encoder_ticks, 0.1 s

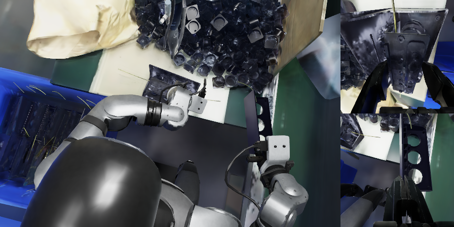R joints 15 -33 -38 -47 15 75 48, 198 -269 146, 65 19 -74, 27 -96 -1, 2. L joints -76 5 -87 20 16 77 -57, 315 -5 64, 36 14 -92, -93 16 -34, 51. Camera 92 -47 757, 22 6 -97, 24 -97 -1
2214,1668,1620,1517,2221,2901,2594,2,1179,2110,1060,2281,2233,2926,1398,51

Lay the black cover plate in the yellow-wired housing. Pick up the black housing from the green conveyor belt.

2214,1668,1620,1517,2221,2901,2594,0,1184,2108,1061,2289,2232,2920,1402,36
